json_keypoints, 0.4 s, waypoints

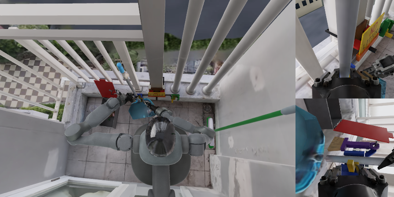R 393 176 291, 55 77 -33, 16 28 95, 35. L 424 214 370, 47 -52 -71, -76 -65 -3, 23. Camera -11 6 1834, 26 7 -96, 4 -100 -7
{"right": {"points": [326.1, 84.3, 330.2, 388.0, 168.4, 265.0, 397.0, 184.1, 317.3]}, "left": {"points": [367.0, 276.6, 455.8, 407.4, 200.3, 369.7, 440.2, 228.2, 371.1]}}

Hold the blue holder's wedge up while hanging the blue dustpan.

{"right": {"points": [325.4, 84.8, 325.6, 387.2, 169.1, 260.9, 396.1, 184.5, 311.8]}, "left": {"points": [367.1, 272.8, 455.8, 416.6, 204.2, 370.0, 431.8, 217.2, 370.7]}}
